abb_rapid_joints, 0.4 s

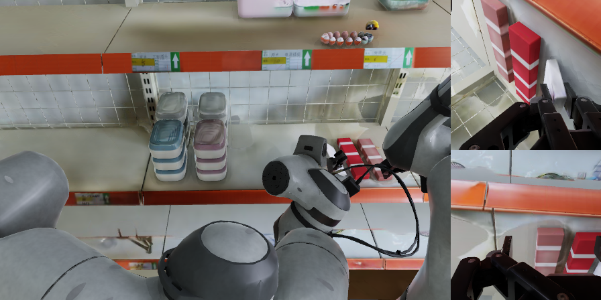R joints 94 -12 -115 -172 0 197 -28, 384 -423 66, 39 4 -92, -10 99 0, 88. L joints 61 -89 -115 -99 -159 159 14, 444 -273 30, 63 -57 -53, -6 64 -76, 19. Camera -242 -8 706, 74 4 -67, 4 -100 -2
T_ROB_R: MoveAbsJ [94.0,-11.8,-115.4,-171.6,0.1,196.6,-28.4], vmax, fine, tool0;
T_ROB_R: g_MoveTo 87.6;
T_ROB_L: MoveAbsJ [60.9,-88.8,-115.4,-99.2,-159.3,158.6,14.1], vmax, fine, tool0;
T_ROB_L: g_MoveTo 18.5;

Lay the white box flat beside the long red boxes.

T_ROB_R: g_MoveTo 87.2;
T_ROB_L: MoveAbsJ [59.2,-88.7,-115.2,-102.1,-160.2,157.2,14.5], vmax, fine, tool0;
T_ROB_L: g_MoveTo 18.9;
